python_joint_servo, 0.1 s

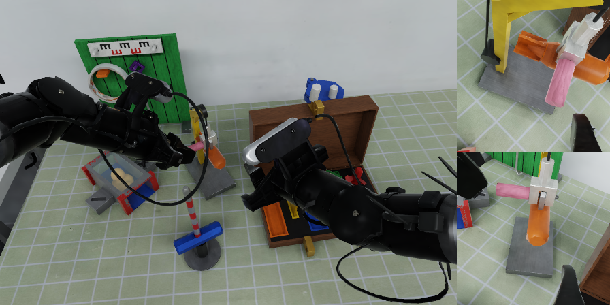R joints 48 97 -50 53 -22 -51, 360 -4 174, 76 44 -48, 55 -83 10, 46. L joints -9 95 -66 -45 43 57, 385 133 180, 35 -54 -76, -69 -70 18, 35. Camera 18 34 588, 66 3 -75, -1 -100 -5
right.servo_j([0.843, 1.694, -0.875, 0.921, -0.391, -0.887])
right.gripper.move(0.046)
left.servo_j([-0.150, 1.654, -1.156, -0.785, 0.755, 0.987])
left.gripper.move(0.035)

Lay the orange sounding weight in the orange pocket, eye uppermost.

right.servo_j([0.934, 1.839, -0.971, 0.974, -0.509, -0.782])
left.servo_j([-0.074, 1.660, -1.115, -0.972, 0.806, 1.288])
left.gripper.move(0.036)
